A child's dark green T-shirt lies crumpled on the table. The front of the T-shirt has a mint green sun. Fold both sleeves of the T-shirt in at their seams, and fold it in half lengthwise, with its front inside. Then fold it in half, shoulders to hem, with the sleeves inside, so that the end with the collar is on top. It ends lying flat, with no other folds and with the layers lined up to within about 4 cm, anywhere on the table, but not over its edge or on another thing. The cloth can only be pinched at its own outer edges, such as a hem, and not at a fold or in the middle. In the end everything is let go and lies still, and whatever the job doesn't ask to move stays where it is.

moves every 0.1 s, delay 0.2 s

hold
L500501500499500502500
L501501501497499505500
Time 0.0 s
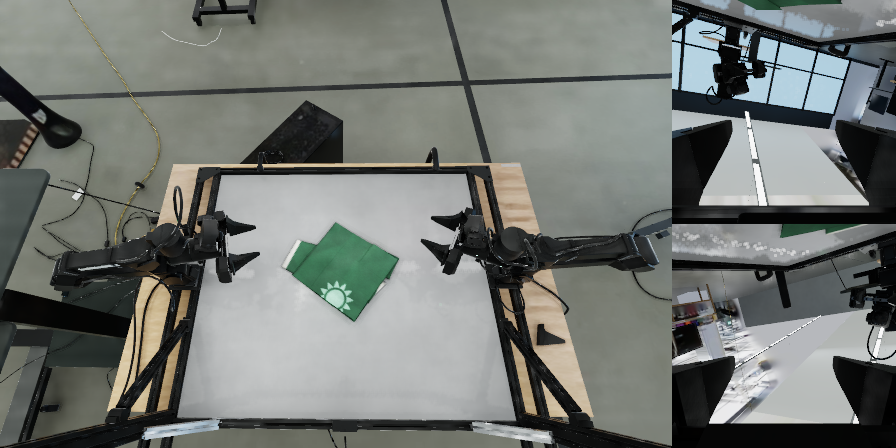C566 R556690328415516551447475419080 L446690325596516523473523593080

L501501502496499507500
L502502502495499509500
L502503502494498511500
L503503502493497512500
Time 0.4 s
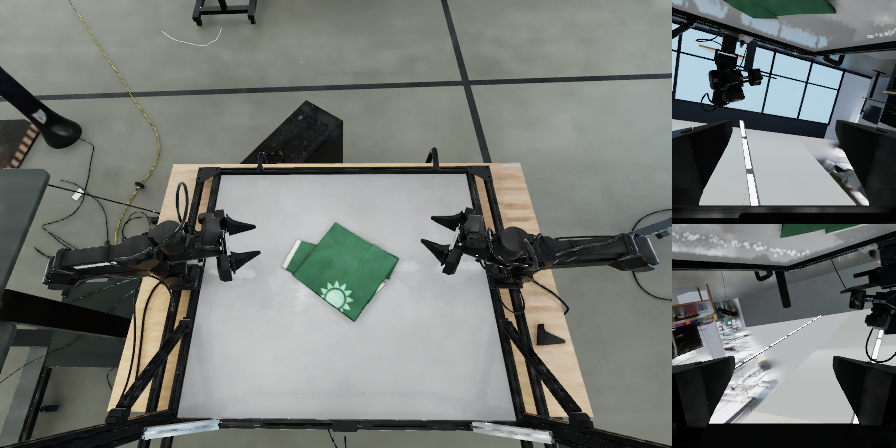C566 R556690328415516551447475419080 L446690326594524524470525592080

L505504504491496513500
L506506505491496515500
L508507505490496517500
L509508505489495517500
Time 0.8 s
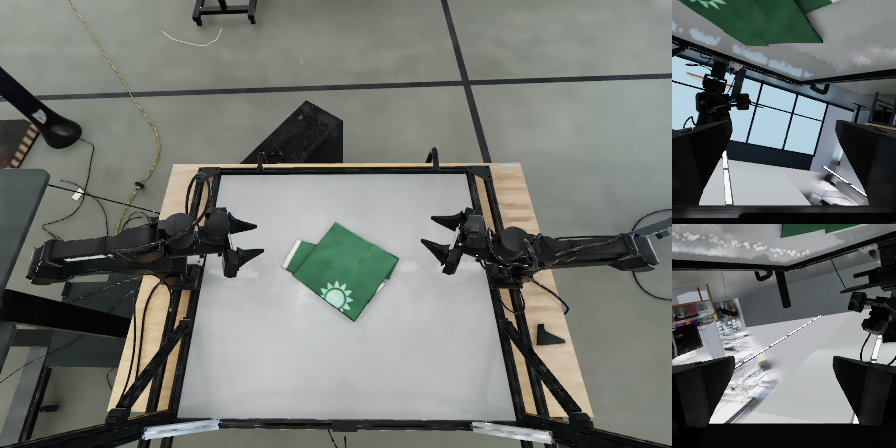C566 R556690328415516551447475419080 L447691326586545524460529587080

L511510505489493518500
L512512506489492518500
L513513507489492518500
L513516509488492519500
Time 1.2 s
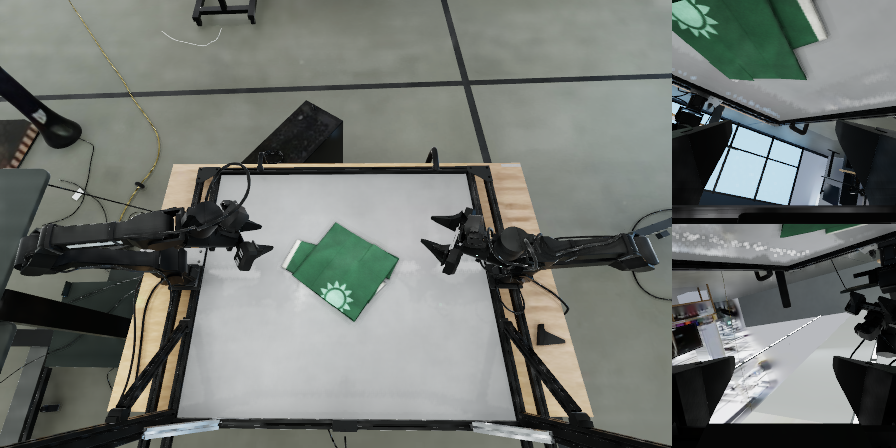C566 R556690328415516551447475419080 L449693327571566522448529580080

L514518508489492519500
L513521508489491519500
L513523508490490518500
L512524509490490517500
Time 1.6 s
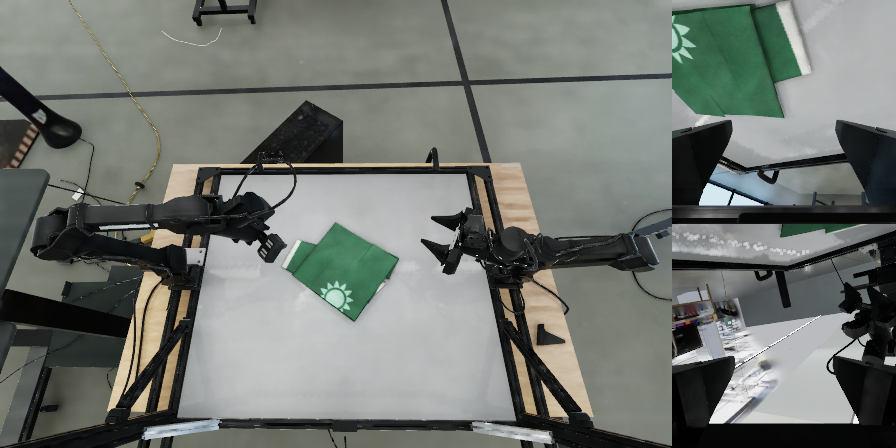C566 R556690328415516551447475419080 L455700330545588517430523567080

L510526508491491517500
L508526508491491516500
L507525507493492515500
L506524506493492514500
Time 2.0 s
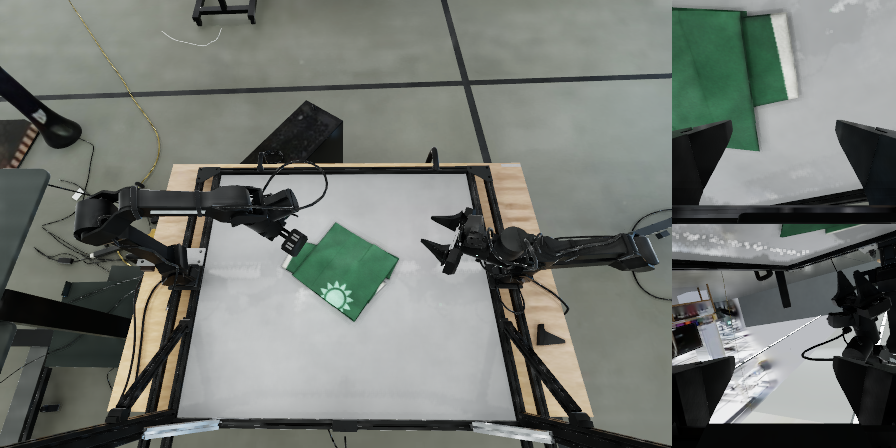C566 R556690328415516551447475419080 L459709333522597509417513555080

L504522505494493512500
L503519504495494510500
L502516503496495508500
L501512502497496506500
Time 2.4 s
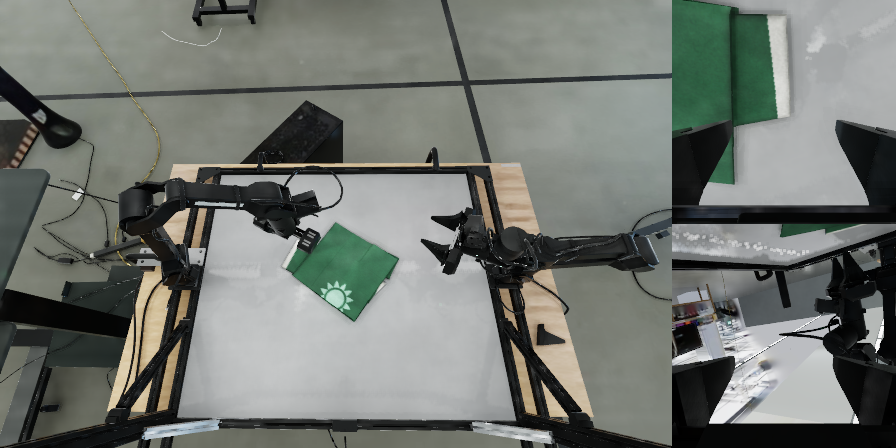C566 R556690328415516551447475419080 L461716334506600503412503546080

L501507501499498503500
L501503500
hold
hold
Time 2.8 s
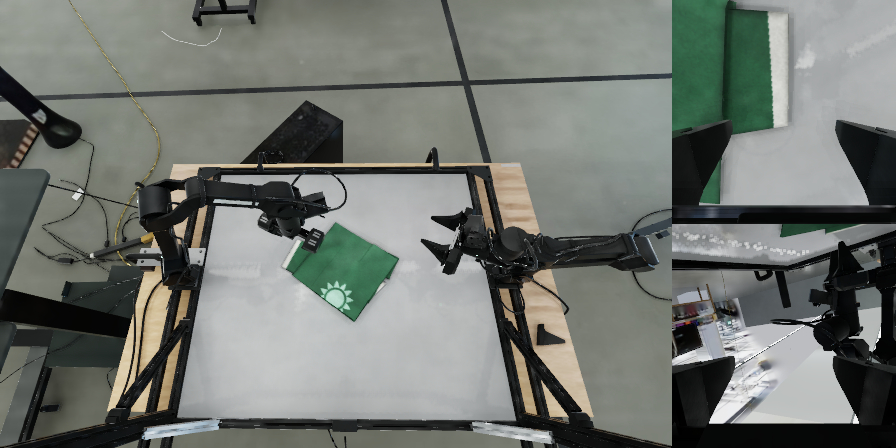C566 R556690328415516551447475419080 L462720335499600500410498543080

hold
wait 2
L500502500500499500464
L500504500500500500464
L499505500500500500477
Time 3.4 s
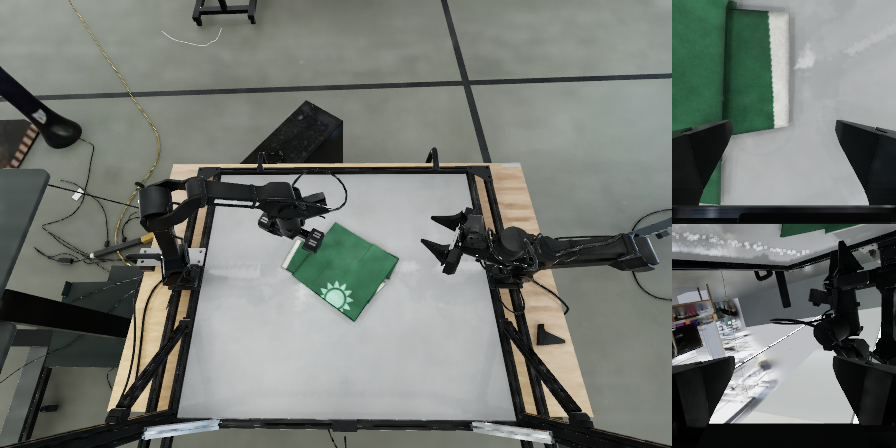C566 R556690328415516551447475419080 L462720335499600500410498543074

L499505500500500500495
L499503500
L499503500
L500504500
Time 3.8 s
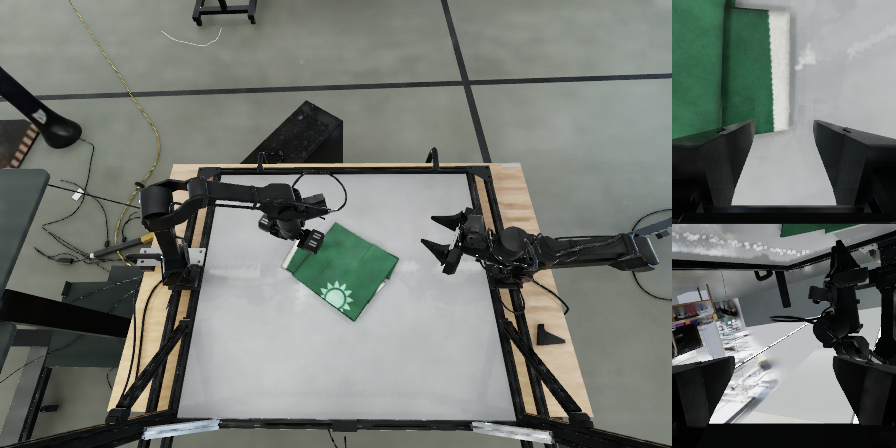C566 R556690328415516551447475419080 L462722335499600501409499542045

L500505500
L499506500
L499504500
L500503500
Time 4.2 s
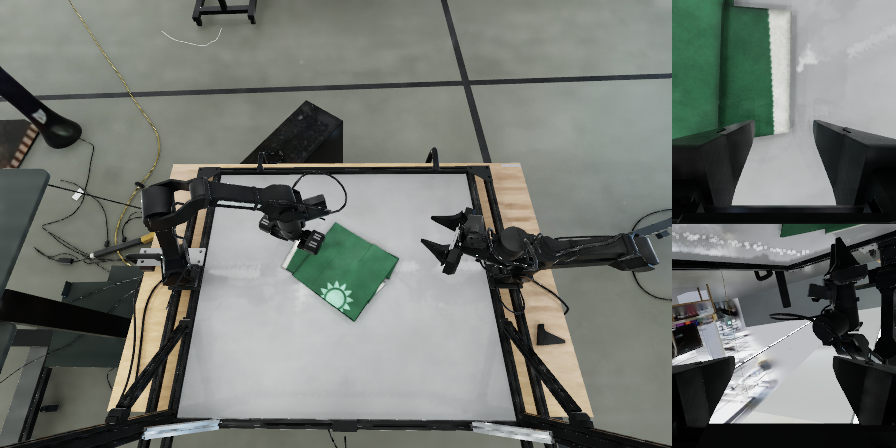C566 R556690328415516551447475419080 L462723335499600501409499542045

L500504499
L499505500
L499505500
L499503500
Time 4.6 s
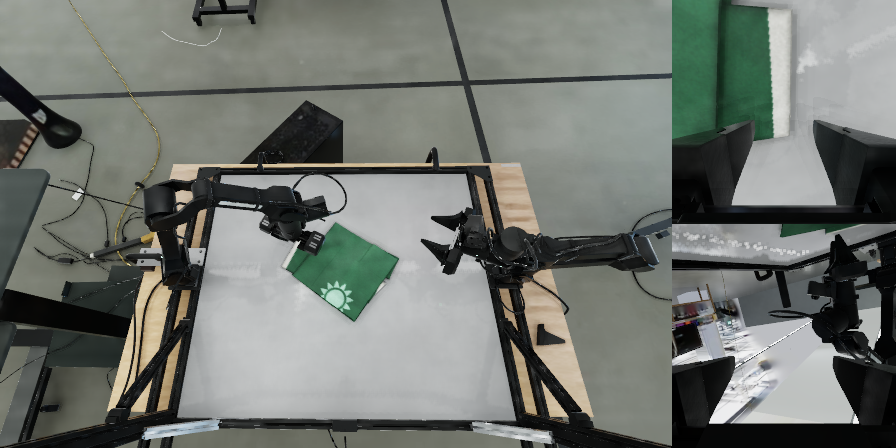C566 R556690328415516551447475419080 L462725335499600501409499542045

L499504500
L499505500
L500505500
L500505499
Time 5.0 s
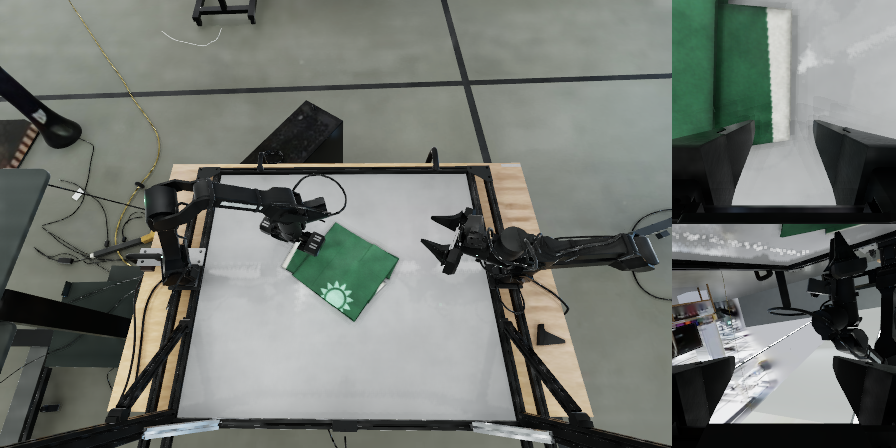C566 R556690328415516551447475419080 L462726335499600501409499542045

L500503499
L499503500
L500500500
hold
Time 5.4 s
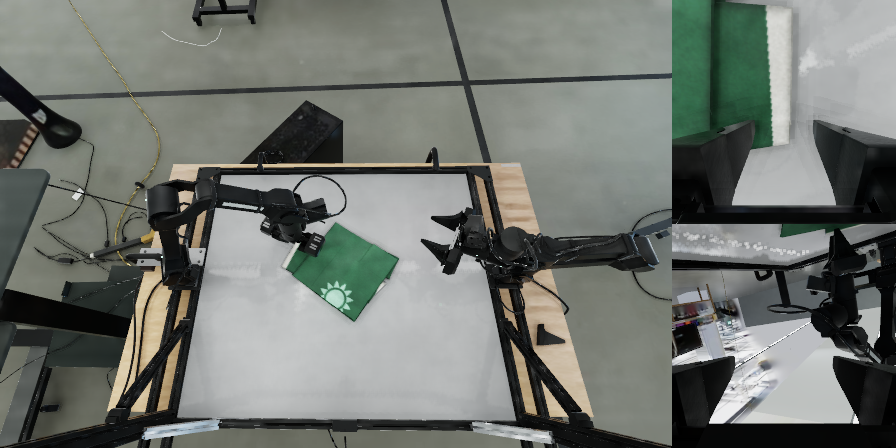C566 R556690328415516551447475419080 L462727335499600501409499542045

hold
hold
L500501500500500500460
L500501500500500500460
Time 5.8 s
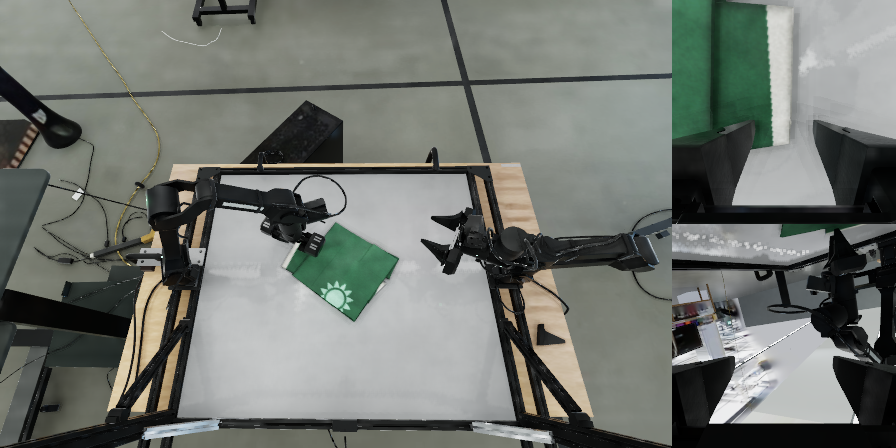C566 R556690328415516551447475419080 L462727335499600501409499542044

L499501500500500500470
L500501499500500500488
L501500499500500500490
L501500499500500500490
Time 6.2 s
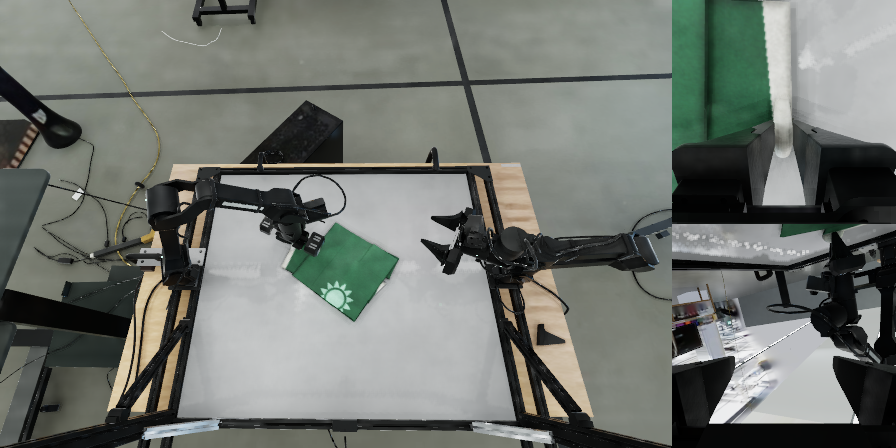C566 R556690328415516551447475419080 L461727335498600502409498542012

L501500499499500499490
hold
hold
hold
